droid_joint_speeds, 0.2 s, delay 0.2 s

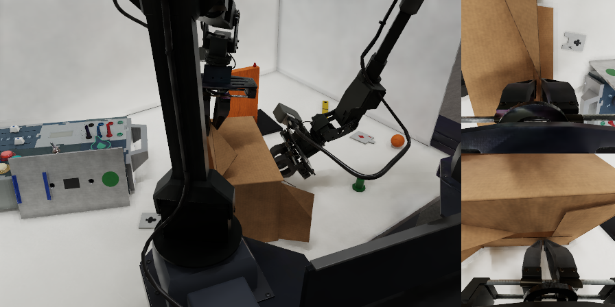R joints 43 28 45 -41 -40 13, 243 59 43, 20 78 -59, 96 -26 -1, 0. L joints -29 -10 35 7 67 -20, 246 183 187, 0 12 -99, 24 96 12, 3. Camera -395 415 586, 76 -33 -56, -39 -92 0

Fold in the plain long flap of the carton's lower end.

[0.00, 0.00, 0.01, 0.02, -0.03, -0.01, 1.00, 0.01, 0.00, 0.00, 0.00, 0.01, 0.01, 1.00]
